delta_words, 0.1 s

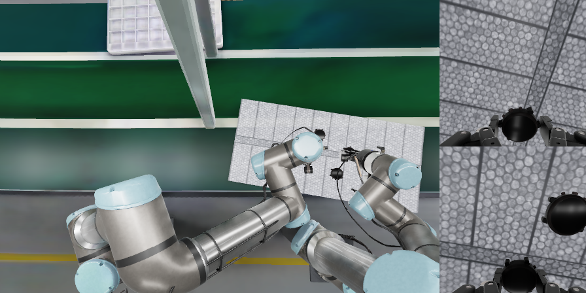R 471 970 98, 0 96 29, -100 0 0, 44. L 295 934 88, 29 96 2, -7 0 100, 56. Camera 993, -3 99 13, 100 3 0

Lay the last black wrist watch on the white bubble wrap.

R right 0 tipaway 0 close 40 L right 17 down 35 away 2 tipaway 0 close 40
